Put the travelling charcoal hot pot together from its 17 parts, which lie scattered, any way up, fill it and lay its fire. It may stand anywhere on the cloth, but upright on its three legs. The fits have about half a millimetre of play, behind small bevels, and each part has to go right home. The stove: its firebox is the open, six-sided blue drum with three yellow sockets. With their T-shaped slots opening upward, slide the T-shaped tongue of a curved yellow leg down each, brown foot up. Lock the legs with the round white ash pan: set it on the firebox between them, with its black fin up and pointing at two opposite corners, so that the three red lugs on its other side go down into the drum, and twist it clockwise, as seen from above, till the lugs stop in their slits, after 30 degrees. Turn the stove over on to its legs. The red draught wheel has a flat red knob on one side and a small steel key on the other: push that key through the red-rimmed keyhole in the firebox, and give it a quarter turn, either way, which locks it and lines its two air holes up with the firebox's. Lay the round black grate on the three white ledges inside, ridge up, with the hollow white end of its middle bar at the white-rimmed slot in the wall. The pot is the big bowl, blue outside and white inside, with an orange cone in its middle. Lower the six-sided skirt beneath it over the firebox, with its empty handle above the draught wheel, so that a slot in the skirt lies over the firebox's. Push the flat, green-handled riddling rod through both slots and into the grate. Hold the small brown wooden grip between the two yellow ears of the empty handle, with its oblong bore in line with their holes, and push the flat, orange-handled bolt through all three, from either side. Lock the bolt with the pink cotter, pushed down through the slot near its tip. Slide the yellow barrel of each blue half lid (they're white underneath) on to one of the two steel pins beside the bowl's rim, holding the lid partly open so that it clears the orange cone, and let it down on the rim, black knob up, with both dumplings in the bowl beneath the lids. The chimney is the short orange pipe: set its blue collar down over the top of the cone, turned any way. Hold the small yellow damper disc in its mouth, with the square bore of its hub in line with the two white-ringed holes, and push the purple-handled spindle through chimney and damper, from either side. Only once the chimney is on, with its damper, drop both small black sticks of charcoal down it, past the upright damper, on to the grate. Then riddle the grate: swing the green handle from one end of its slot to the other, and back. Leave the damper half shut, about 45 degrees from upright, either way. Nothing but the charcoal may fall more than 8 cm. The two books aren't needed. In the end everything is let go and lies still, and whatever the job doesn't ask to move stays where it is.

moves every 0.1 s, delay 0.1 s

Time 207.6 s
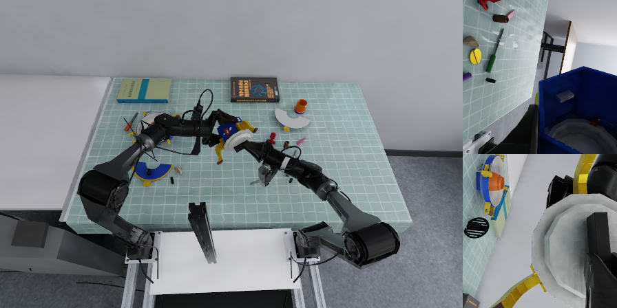C559 R512667362415504553488401489010 L502669378591535521532407516088

R499496502493500508491 L501490500
R499496502493500508491 L501490500
R499496501493500508491 L501490500
R499496502493500508491 L501490500
R499496502493500508491 L501490500
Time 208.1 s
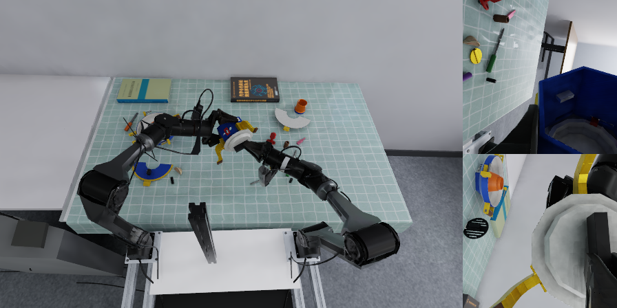C559 R512667362415504553488401489010 L502669378591535521533407516088

R499496501493500508491 L501491499
R499497501493500508491 L501492499
R499498501493500508491 L500493499
R499498501493500508491 L500493499
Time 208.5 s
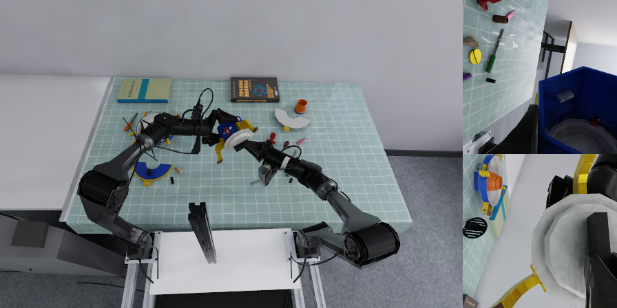C559 R512667362415504553488401488010 L502668378591535521533407515088

R499498501493500508491 L500493499
R499498501493500508491 L501494499
R499499501493500508491 L501494499
R499499501492500507491 L500494499
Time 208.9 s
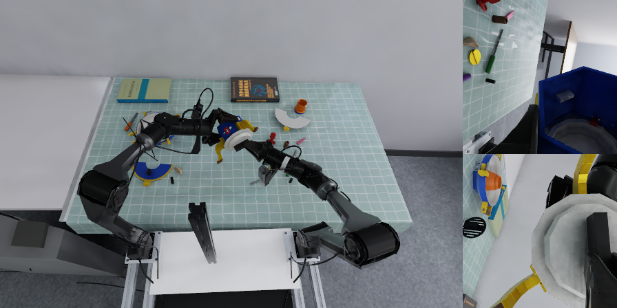C559 R512667362416503553488401488010 L502668378591535522533407515088

R499499501492500507491 L500495499
R499499501492500508491 L501495499
R499499501492500508491 L500495499
R499499501492500507491 L500495499
R499499501492500507491 L500495499
R500499502492500508491 L500495499
R500499502492500508491 L500495499
R499499501492500507491 L500495499
R499499501492500507491 L500495499
R499499501492499508491 L501496499
R499500501492500507491 L501497499
R499500501492500507491 L501497499
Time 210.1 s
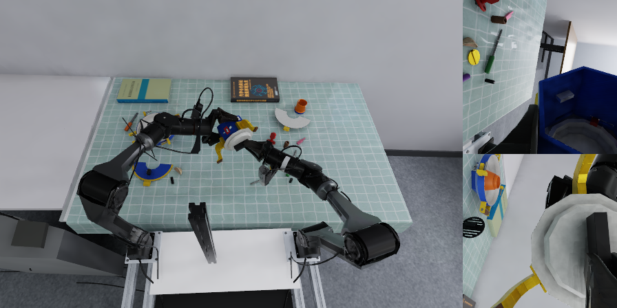C559 R512666362415503553489401487010 L502667378591535522532407515088

R499501501492500507491 L501497499
R499501501492500507491 L501498499
R499501501492500507491 L501498499
R499501502492500507491 L500498499
R499501502492500507491 L501498499
R499501502492500507491 L501498499
R499501501492500507491 L501498499
R499501501492500507491 L501498499
R499501501492500507490 L501498499
R500502502492500506490
R500502502492500506490
R499502501492500506530
R499502501492500506530
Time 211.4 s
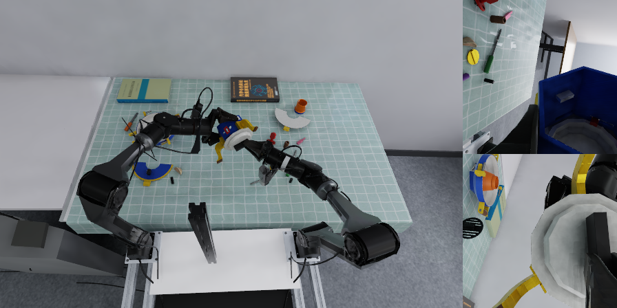C559 R511665362415501553491401488014 L502667378591534522532406515088

R499504502493500504522
R501509503496501500500 L499503500
R501511504497501499500 L499503500
R501511504497501498500 L499503500
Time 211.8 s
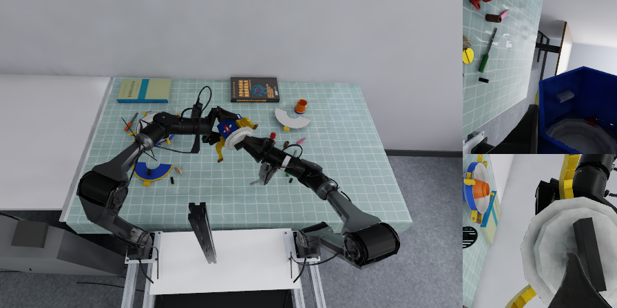C559 R511663361415498552498400492039 L502666378592533522530406516088

R501512504497501498500 L499503500
R504513503497502497500 L499503500
R507513501497502497500 L499503500
R513513498497502497500 L499503500
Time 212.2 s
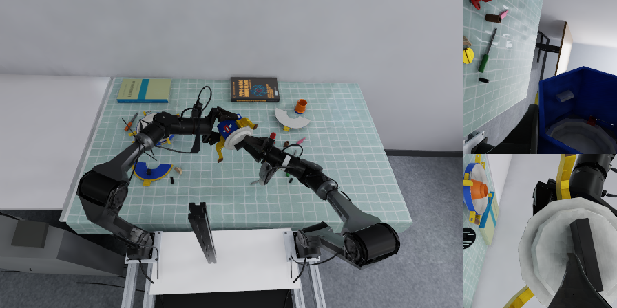C559 R511662361415497552499400491039 L502665378592533522530406516088

R516515494497501497500 L500503500
R514517494496500497500 L500503500
R512517494496500496500 L500502500
R510518495496500496500
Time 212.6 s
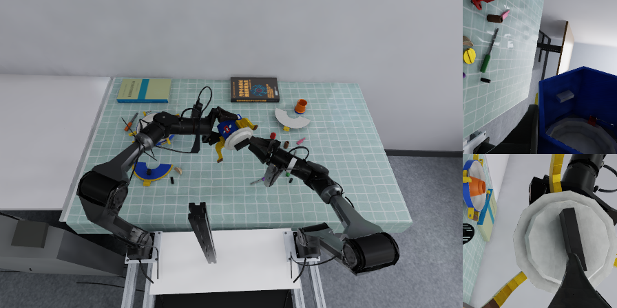C559 R516661359415496553499400491039 L502666378592534522531406515088

R510518496496501496500
R509518496496501497500
R508517497496501497500
R508517497496501497500
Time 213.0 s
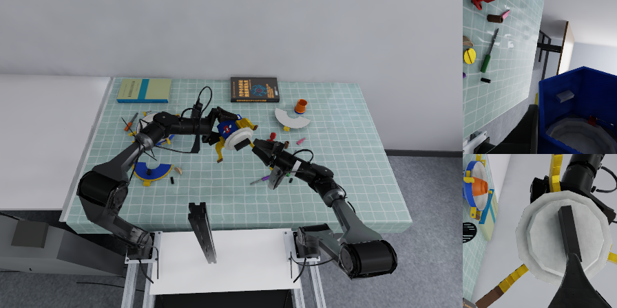C559 R518661357415496552499400490039 L502666378592534522531406515088

R508517498496501497500
R506517499495501497500
R504517501495501497500
R503517502496501497500
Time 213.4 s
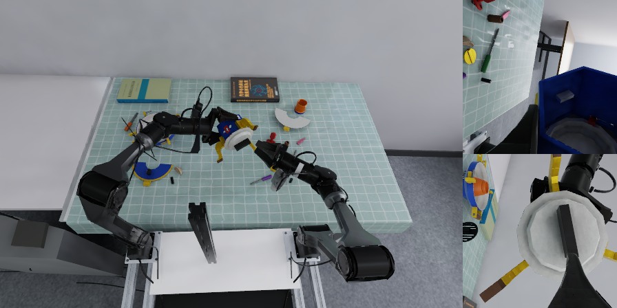C559 R520661356415496552499400490039 L502666378592534522531406515088

R502516503496501497500
R502516503496501497500
R502516503496501497500
R502516503496501497500
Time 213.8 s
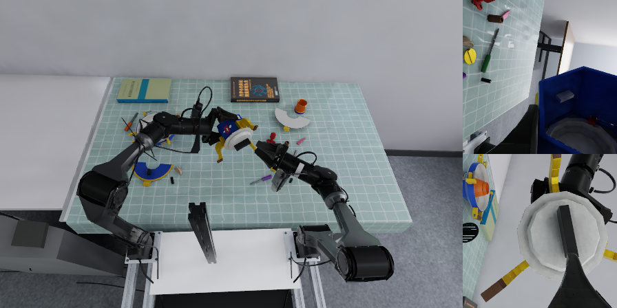C559 R520662355415496552499400491039 L502666378592534522531406515088

R502516503496501497500
R502516503496502497500
R502516504496502497500
R502516504496502497500
R502516504496502497500
R502516504496502497500
R502516504496502497500
R502516504496502497500 L500500501500500502490
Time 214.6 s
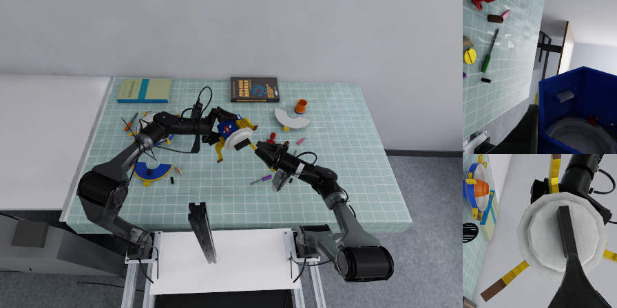C559 R520662355415496552499400490039 L502666378592534522531406515088

R501515504496502497500 L499500501500500505490
R501511504497501498500 L497498504501499510490
R501506502 L495496507502498514490
R501504501 L491493512503494517490
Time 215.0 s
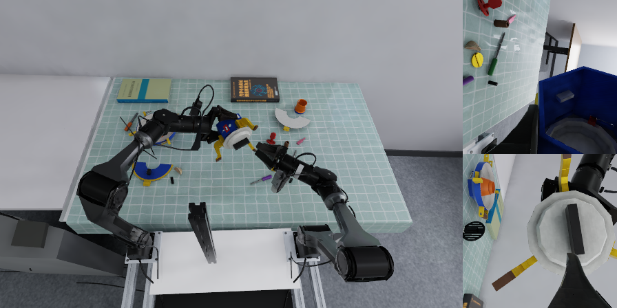C559 R521664355415499553497400493039 L501665379589540523537408513088

R500504501 L486492516504492519490
R500504501 L485494522507489517490
R500503501 L484495527510487515490
R500503501 L490504530515490512490
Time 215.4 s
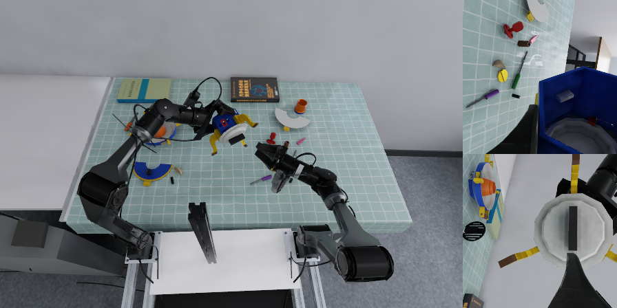C559 R521664355415499553497400493039 L496662383578555531555417511088

R500503501 L496510532519492509490
R500503501 L500518532523495509490
R500503501 L501525530524496509490
R500503501 L499529527524497511490
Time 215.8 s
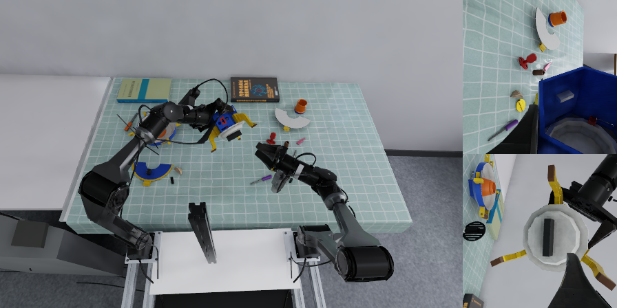C559 R521664355415499553497400493039 L494667390569557544563423501088

R500503501 L497528525525497512490
R500502501 L493526523525497514490
L491524521525497514490
L488522519524497515490
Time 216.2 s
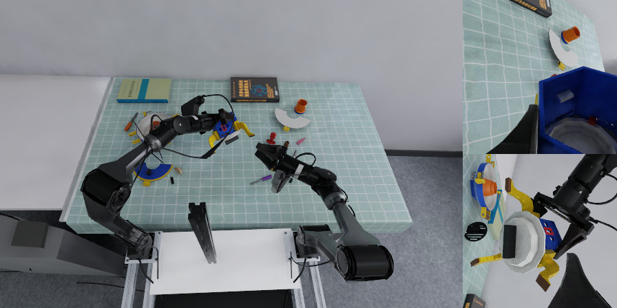C559 R521665356415499553497400493039 L493678395562555556573434484088

L485521517523497516490
L483519514522496517490
L482518513522496518490
L481517511522497520490
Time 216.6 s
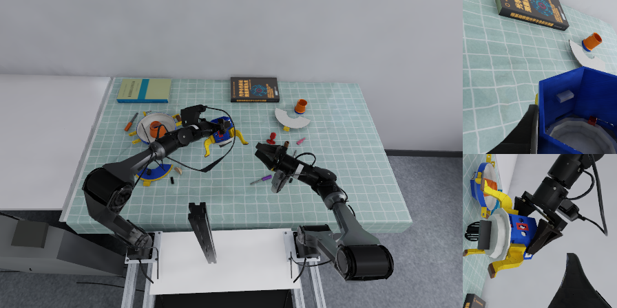C559 R521665356415499553497400493039 L489688398552553567583451474088

L480515509522498522490
L480516509522497521490
L481518510522497520490
L489520509523500517490
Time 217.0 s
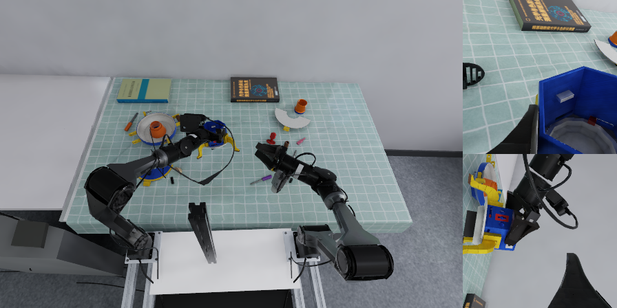C559 R521665356415499553496400493039 L483697399541550576591474467088

L499519507525504515490
L515515498524511508490
L525508492523515503490
L525499491519514500490
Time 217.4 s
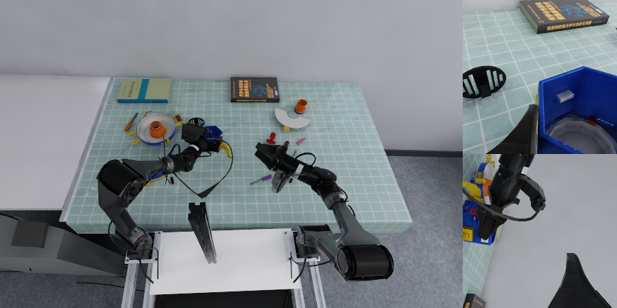C559 R521665356415499553496400493039 L481708399537543582592495461088

L525495490515513498490
L523493491513511496490
L522494491512511496490
L520494491511510496490
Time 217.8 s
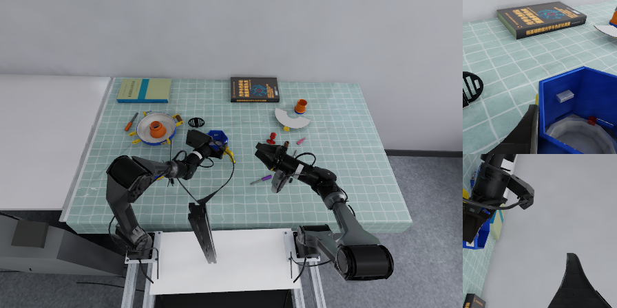C559 R521665356415499553496400493039 L486712397546536581587498451088

L517494494509508497490
L515494497509506497490
L513494499508505497490
L513493499508505497490
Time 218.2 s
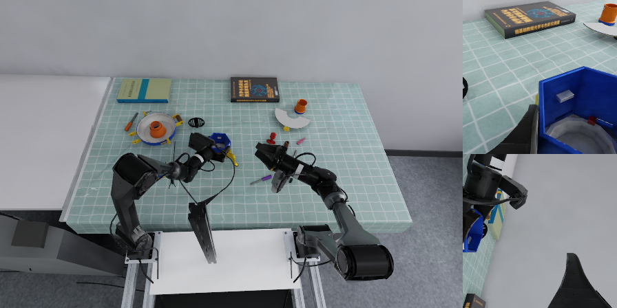C559 R521665356415499553496400493039 L489715395550535579585498447088

L513491500508505496490
L512493501508504497490
L510492501507504497490
L509491499506504498490
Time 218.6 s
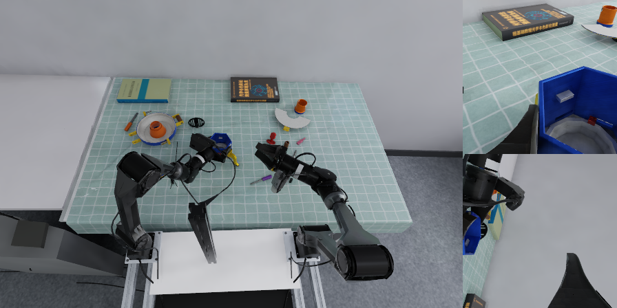C559 R521665356415499553496400493039 L490716396551532580584499446088

L508491498506504498490
L508491498506504498490
L508491498506504498490
L508491498506504498490
L508491498506504498490
L507491499506503498490
L506491499505503498490
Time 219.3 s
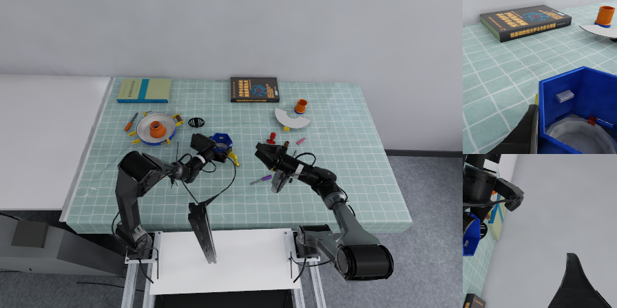C559 R521665356415499553496400493039 L491716396552532579583499445088

L504491499504502498490
L503491500504501498490
L503491500504501498490
L502491500504501498490
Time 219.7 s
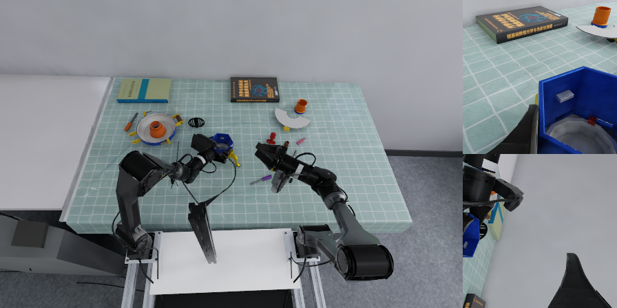C559 R521665356415499553496400493039 L492716396554531579583500444088

L502491500504501498490
L502491500504501498490
L502491500504500498490
L502491501504500498490
L502492500503500498490
L502494499503501499490
L502494500503501499490
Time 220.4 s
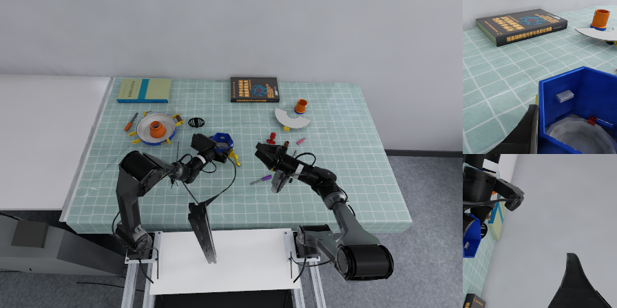C559 R521665356415499553496400493039 L492715396554530579583500444088

L502494500503501499490
L502494500
L501494500
L501493500503500498490
L501493500503500498490
L501493500
L501494500
L501495500
L501496499
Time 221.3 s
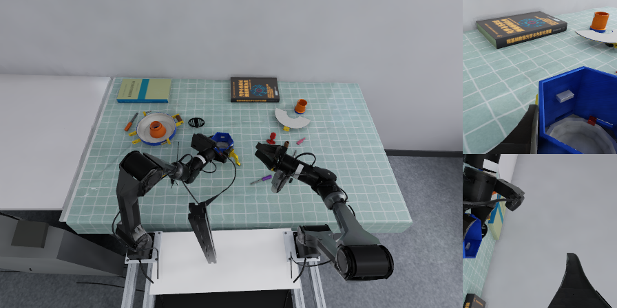C559 R521665356415499553496400493039 L492715396554529579583500444088

L501497499
L501497499
L501497499
L501497499
L501497499
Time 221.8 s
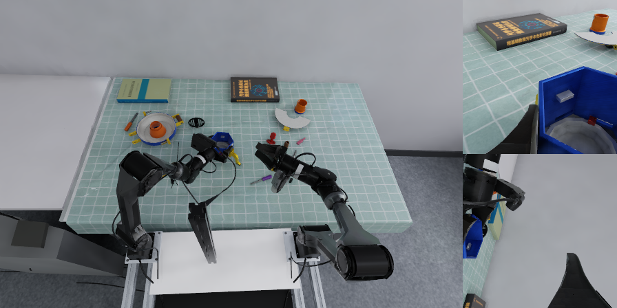C559 R521665356415499553496400493039 L492714396554528579583500444088

L501498499
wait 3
L500500500
hold
L500502500
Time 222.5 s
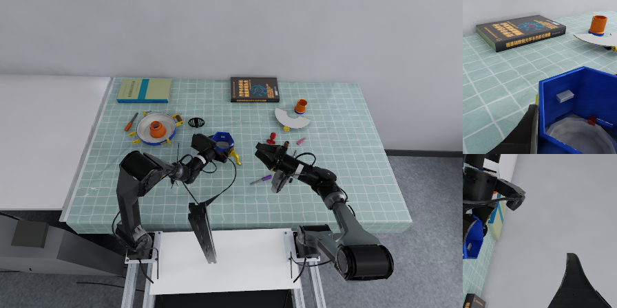C559 R521665356415499553496400493039 L493714396555527579582500443088

L500505500
L500507500
L500508500
L500509500
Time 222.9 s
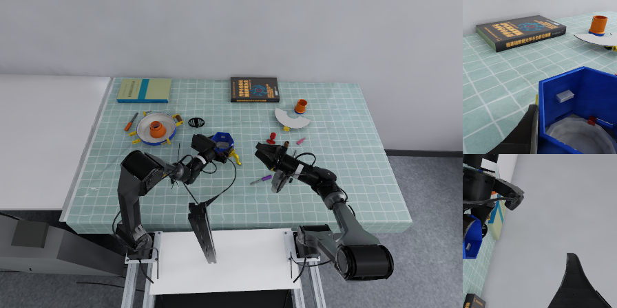C559 R521665356415499553496400493039 L493715396555527579582500443088

L500508500
L500507500
L499507500
L499506500
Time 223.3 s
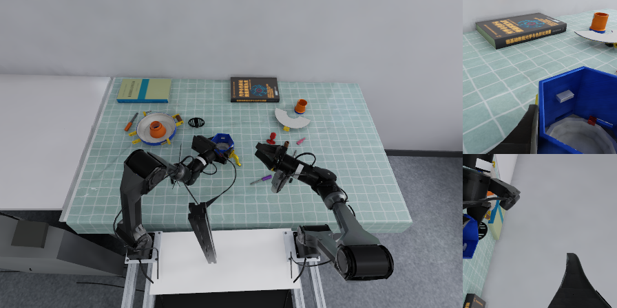C559 R521665356415499553496400493039 L493717396555526580582500443088

L499506500
L499505500
L499505499
L499505499
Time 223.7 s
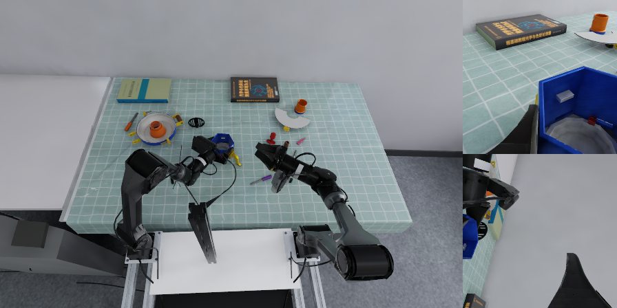C559 R521665356415499553496400493039 L493717396555526580583500443088

L499505499
L499505499
L499505499
L499505499
L499504500
L499504500
L499504500
L499504500
L499504500
L499504500
L499503500
L499503500
L499503500
L499503500
L499502500
L499503500
L499503500
L499502500
L499502500
L499503500
L499503500499500501514
L499502500499500501512
L499502500499500501510
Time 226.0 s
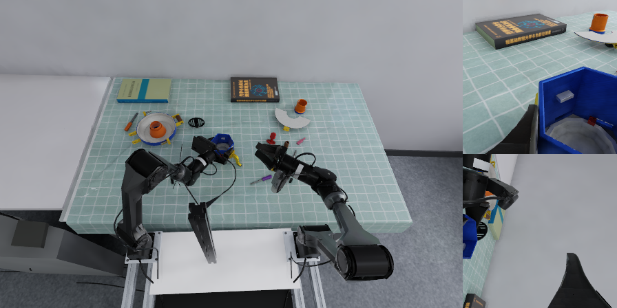C559 R521665356415499553496400493039 L493717396555525580582500443093

L499505499
L498507499497500502500
L498507499497500502500
L498507499497500502500
L498507499497500502500
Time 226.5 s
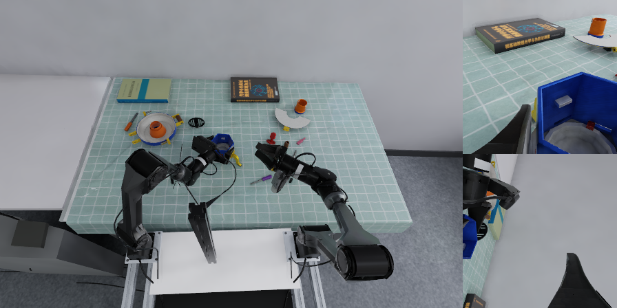C559 R521665356415499553496400493039 L493716396555524580582500443099

L498505497497500502500
L497503495497500502500
L493499491497500502500
L490497487496500503500
L487496483496500503500
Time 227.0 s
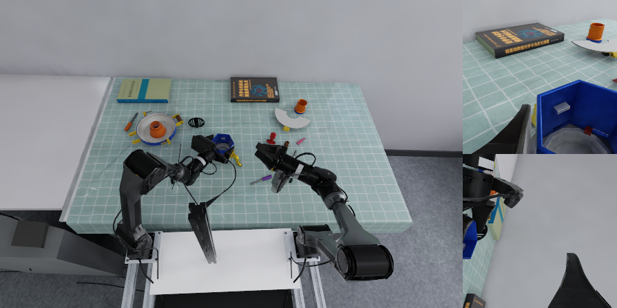C559 R521665356415499553496400493039 L493713395556521580582500443099

L486496481495500504500
L486498480494500504500
L487500481494500505500
L490504485494500505500
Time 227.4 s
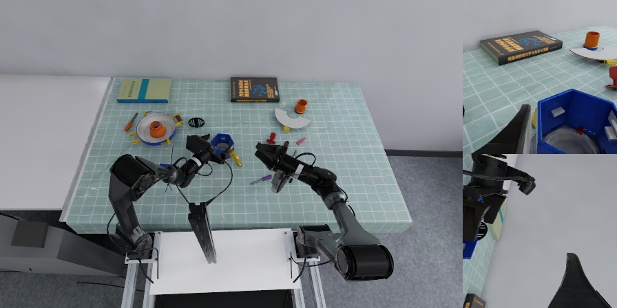C559 R521665356415499553496400493039 L489706391556520580582499443099

L492508487494500505500
L495512490494500505500
L496515493494500505500
L497516494494500505500
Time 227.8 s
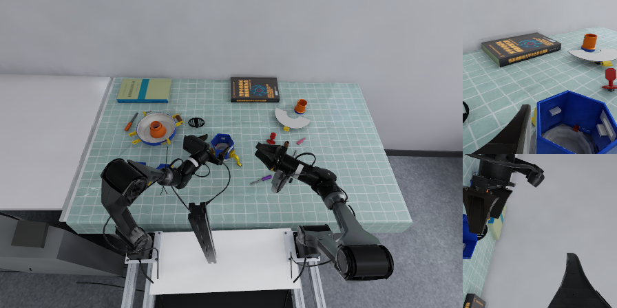C559 R521665356415499553496400493039 L488703388556520580582499443099

L497516495494499504500
L497516495494499504500
L497516495495499504500
L496515495495500504500
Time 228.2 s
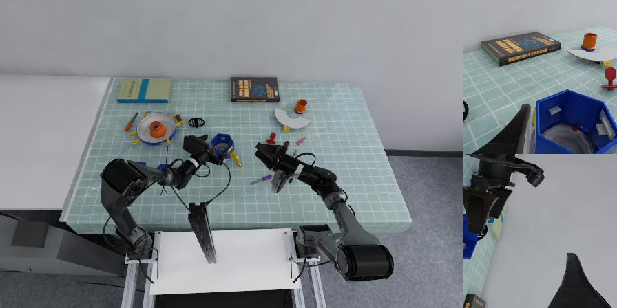C559 R521665356415499553496400493039 L488703388556521580582499443099

L496515495495500504500
L497515496495500504500
L496514496495499504500
L496514496495500504500
L497514496495500504500
L497514496495500504500
L496514496495499504500
L497514496495500504500
L497514496495500504500
L497514496495500504500
L497514496495500504500
R502499504499502501488 L497514496495500504500
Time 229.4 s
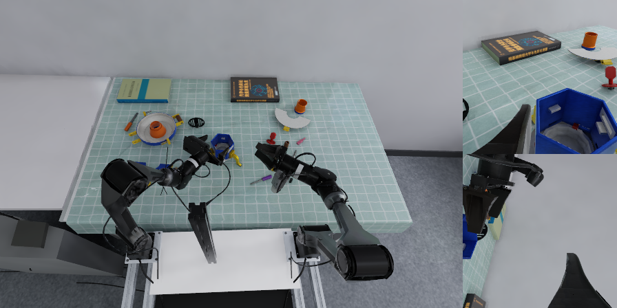C559 R521665356415499553496400493039 L488704388556521580582499443099

R504498507497503502488 L497514496495500504500
R508497517494507505494 L496514496495499504500
R513494526491511508500 L496514496495499504500
R518491533488515511500 L497512497496500504500
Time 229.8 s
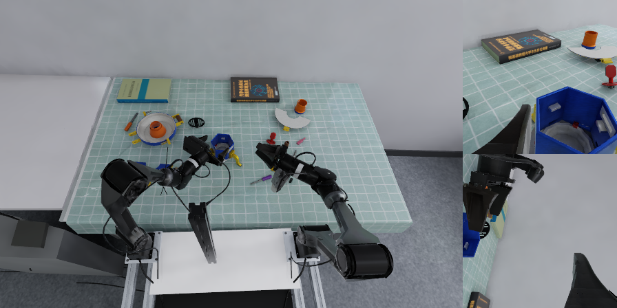C559 R522665358417500555498400497028 L487704388556522580582499443099

R520489537487516512500 L498511497496500503500
R522490537486516514500 L498511497496500503500
R523491537487516514500 L498510497496500503500
R524493535487516515500 L498510497496500503500
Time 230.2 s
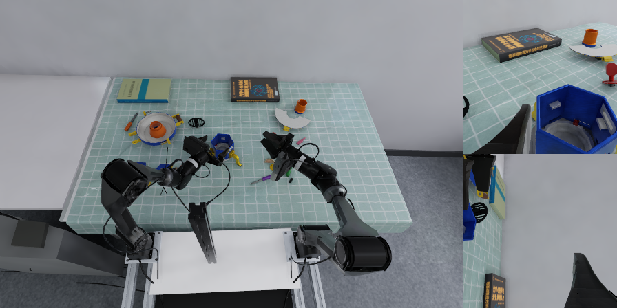C559 R528664369427499568511401511028 L487705388556523580582500443099

R525494534487516515500 L498510497496500503500
R526495533487516516500 L498509497497500502500
R526495532487516516500 L498509497497500502500
R526496530487516516500 L498509498497500502500
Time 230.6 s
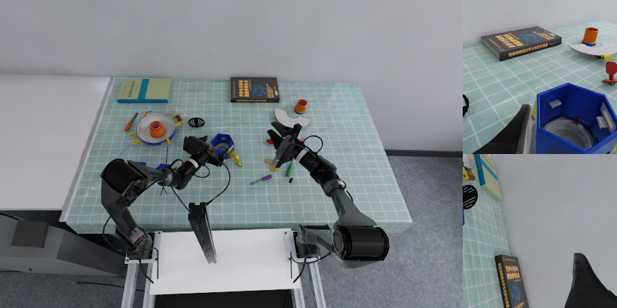C559 R535664379439501580529407523028 L487705388556523580582500443099

R527497529488516516500 L498509498497500503500
R527498527488515517500 L498508498497499503500
R527499526488515517500 L497509498497499502500
R527500525488515517500 L498509497497500502500
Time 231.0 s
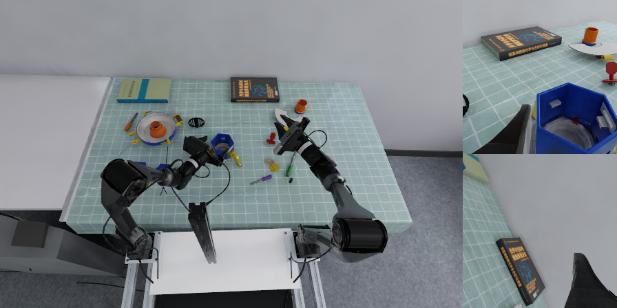C559 R543665388453504588548417529028 L487705388556523580582500443099

R527501524489515517500 L498509497497500502500
R527502523489515518500 L498509497497500502500
R527502521490514518500 L498508498497500502500
R526503520490514518500 L498508498497500502500
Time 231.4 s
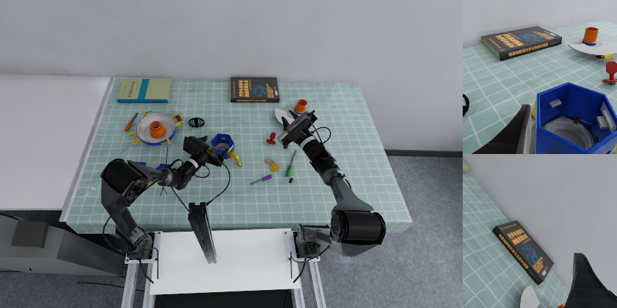C559 R552668396467510594566432531028 L487705388556523580582500443099

R526504519490514518500 L498509498497500502500
R526505517490514518500 L498508498497500502500
R526505516490515518500 L498508498497500502500
R525506515491515519500 L498508498497499502500
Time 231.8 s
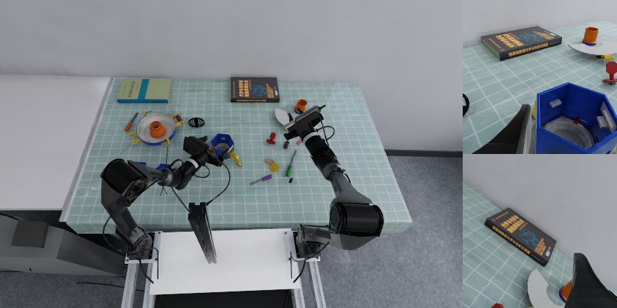C559 R560671401479517596582450527028 L487705388556523580582500443099

R524507514491514519500 L498508498497499502500
R523508513492514519500 L498509498497500502500
R523508513492514519500 L498509497497500502500
R522508511492514518500 L498508497497500502500
